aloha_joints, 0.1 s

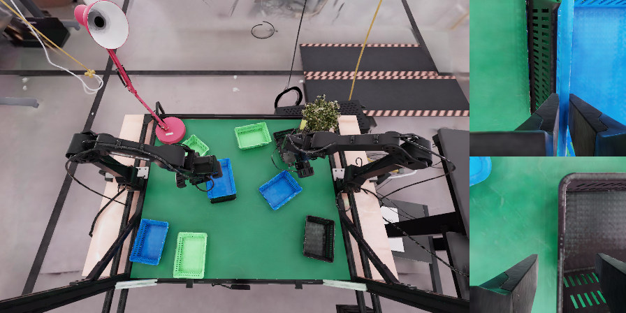R joints -18 79 45 -47 13 -33, 113 -245 68, 25 7 -96, 93 24 26, 37. L joints -1 90 62 -48 -3 -101, -3 136 112, 5 -26 -96, 19 -95 26, 5. Camera -252 8 922, 40 2 -92, 1 -100 -1
[-0.011, 1.570, 1.080, -0.831, -0.059, -1.770, 0.06, -0.306, 1.374, 0.781, -0.829, 0.230, -0.576, 0.47]

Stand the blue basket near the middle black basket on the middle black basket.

[-0.012, 1.574, 1.065, -0.813, -0.060, -1.771, 0.00, -0.322, 1.409, 0.743, -0.752, 0.228, -0.591, 0.20]
